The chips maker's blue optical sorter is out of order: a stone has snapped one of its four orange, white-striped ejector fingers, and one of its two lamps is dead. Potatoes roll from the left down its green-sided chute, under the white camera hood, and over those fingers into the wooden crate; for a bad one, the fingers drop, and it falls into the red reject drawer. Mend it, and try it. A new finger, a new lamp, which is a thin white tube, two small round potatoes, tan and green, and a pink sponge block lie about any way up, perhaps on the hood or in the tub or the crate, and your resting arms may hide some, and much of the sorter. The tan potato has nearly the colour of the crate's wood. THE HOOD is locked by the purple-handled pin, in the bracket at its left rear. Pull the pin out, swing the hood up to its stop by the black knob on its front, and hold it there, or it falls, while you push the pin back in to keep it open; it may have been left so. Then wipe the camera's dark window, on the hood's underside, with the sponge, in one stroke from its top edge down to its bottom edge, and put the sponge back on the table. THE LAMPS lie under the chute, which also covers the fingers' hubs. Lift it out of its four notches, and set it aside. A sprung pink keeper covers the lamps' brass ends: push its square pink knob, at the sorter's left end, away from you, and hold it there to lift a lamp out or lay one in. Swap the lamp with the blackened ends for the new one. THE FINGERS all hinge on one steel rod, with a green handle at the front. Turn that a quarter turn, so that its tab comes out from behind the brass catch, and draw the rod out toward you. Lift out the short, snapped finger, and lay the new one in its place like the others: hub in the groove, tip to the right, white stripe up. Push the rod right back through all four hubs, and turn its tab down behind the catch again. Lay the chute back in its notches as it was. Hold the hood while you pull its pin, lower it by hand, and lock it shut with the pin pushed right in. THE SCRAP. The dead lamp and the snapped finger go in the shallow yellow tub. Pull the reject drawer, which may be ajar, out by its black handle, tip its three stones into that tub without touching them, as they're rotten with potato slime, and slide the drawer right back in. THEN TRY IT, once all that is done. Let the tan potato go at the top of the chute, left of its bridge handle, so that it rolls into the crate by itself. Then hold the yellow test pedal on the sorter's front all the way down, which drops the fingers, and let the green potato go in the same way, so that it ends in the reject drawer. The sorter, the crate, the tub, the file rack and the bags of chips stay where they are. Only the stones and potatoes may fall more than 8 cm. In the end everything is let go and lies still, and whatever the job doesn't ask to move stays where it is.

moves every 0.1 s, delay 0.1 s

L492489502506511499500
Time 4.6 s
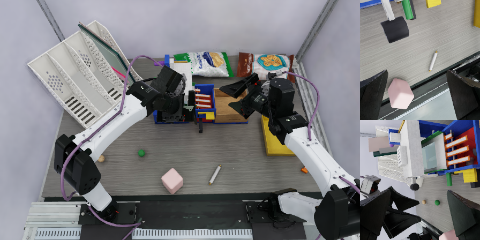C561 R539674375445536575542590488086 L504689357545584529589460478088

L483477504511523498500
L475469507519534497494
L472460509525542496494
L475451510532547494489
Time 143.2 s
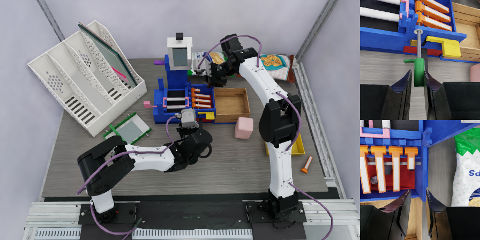C561 R527704409437575519499476597021 L514713366509534593596473501016

R492506492497500500500
R491508492497500500500
R489510493497500500500
R490512493497500500500
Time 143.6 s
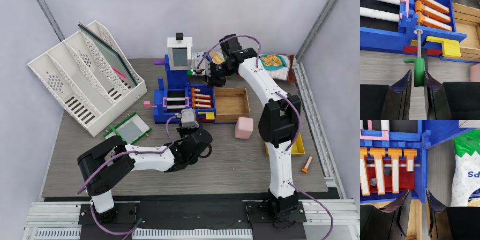C561 R526704410437575519500475597020 L514713366509534593596473501016

R492512493496500500500
R494513492496500500500
R495512490495500500500
R495512487494500500500
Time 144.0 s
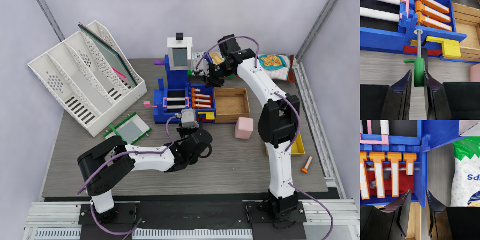C561 R524704410436575519500475597020 L514713366509534594596473501016

R495511486494499500500
R494510487494499500500
R494508488495499500500
R494508488495499500500
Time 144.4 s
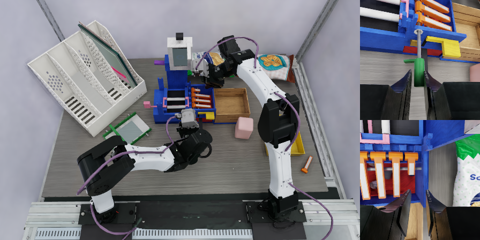C561 R524705409436575519500476597020 L514713366509534594596473501016

R495508489495499500500
R495508489495499500500
R495508489495499500500
R495508489495499500500
R495508489495499500500
R496508489495499500500
R497507490495500500500
R499506493496500500500
R500504495
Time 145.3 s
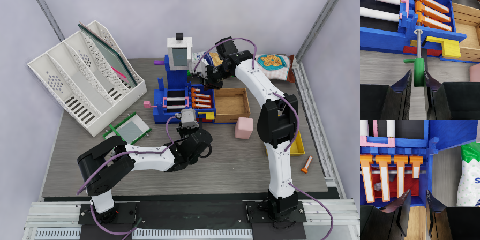C561 R523706407437575517499478598020 L514713366509534594596473501016

R500503496
R500503496
R500503496
R500503496
R500503496
R500503496
R500503496
R500503496
R500503496
R500502496
R500501497
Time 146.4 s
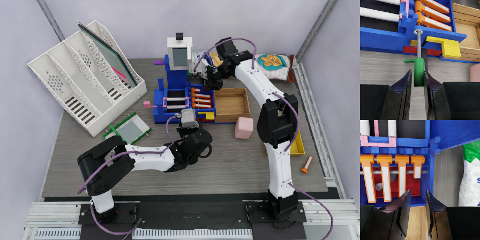C561 R523707407437576516499479598020 L514713366509534594596473501016

hold
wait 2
R494504501
R490508503
R487511504
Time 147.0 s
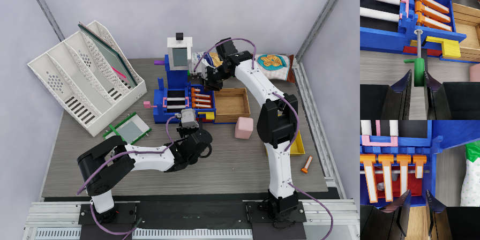C561 R523708406437576515499480598020 L514713366509534594596473501016

R487511506
R488507508503500501500
R489503510505501502500
R489504510505501502500
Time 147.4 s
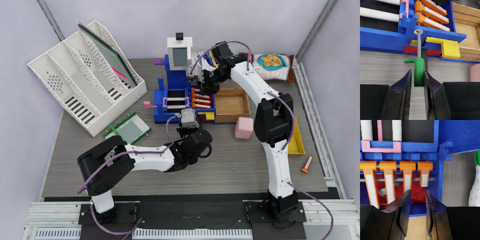C561 R520712406437577512499483599020 L514712366509534594596473501016

R489506509504500501500
R490504508504500501500
R490505508503500500500
R490506508503500500500
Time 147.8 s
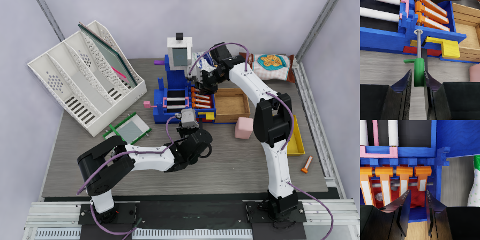C561 R519713406436576514500482598020 L514712366509534594596473501016

R489507508503500500500
R490505508504500500500
R490502507504499500500
R490500506504499501500
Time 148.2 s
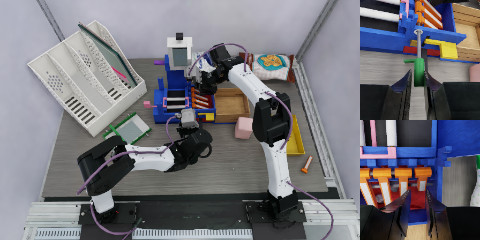C561 R519715407437576513501484599020 L514712366509534594596473501016

R490499504504498501500
R490499504504498501500
R490500504504498501500
R490499504504498501500
R490499504504498501500
R490500504504498501500
R490499504504498501500
R490499504504498501500
R490499504504498501500
R490500505504498501500
R490500504504498501500
R490500504503498501500
R491500504503498500500
R492500503
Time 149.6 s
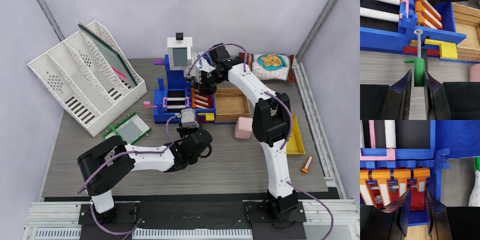C561 R518715407437576514500483598020 L514712366509534594596473501016

R492500503
R492500503
R492500503
R492500503
R492500503
R492499503
R493498503502499501500
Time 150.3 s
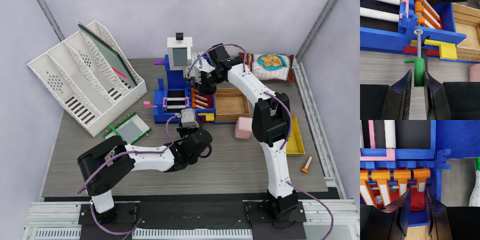C561 R518715407437577514500482598020 L514712366509534594596473501016

R493498503502499501500
R493499503502498501500
R492498503502498501500
R493498503502499501500
R493498503502499501500
R493498503502499501500
R493498503502499501500
R493498503502499501480
R493498503502499501480 L500500501
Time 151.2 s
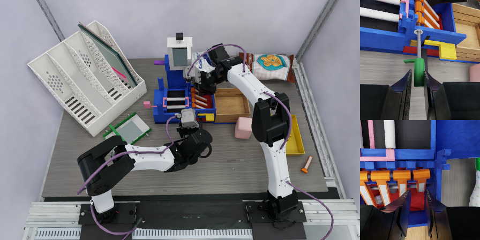C561 R518715407437577514500482598017 L514712366509534594596473501015

R493498502502498502488
R493496505504498502500
R493497504503498502500
R494498502502498501500
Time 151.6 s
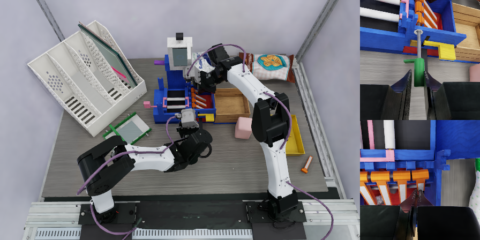C561 R518715407437577514501482598000 L514712366509534594596473501015

R494498502502498501500
R494498503502498501500
R494498503502498501500
R494498502502498501500
R494498502502498502500
R494498502502498502500
R494498502502498502500
R494498502502498502500
R494498502502498502500
R494498502502499502500
R494498502502499501500
R494481500504497503500
R494464498505495504500
R495460497505495504500
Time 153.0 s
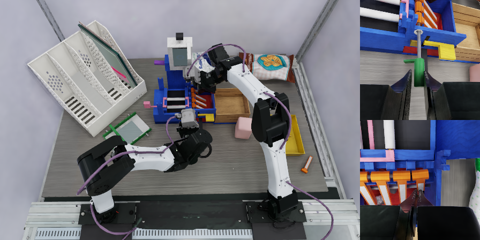C561 R518715407437577514500482598000 L514712366509534594596473501015

R497458496504496504500
R504465494502498502500
R513469494
R525476493498502498514
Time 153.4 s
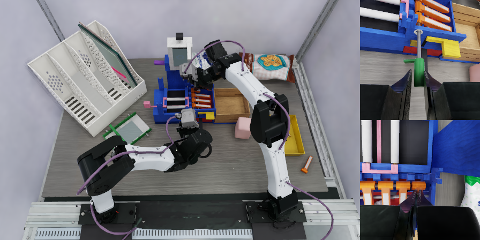C561 R513709407433574513496479598000 L514712366509534594596473501015

R533482492497503497508
R538483492497503497513
R540479492499503498500
R542475493500503499513
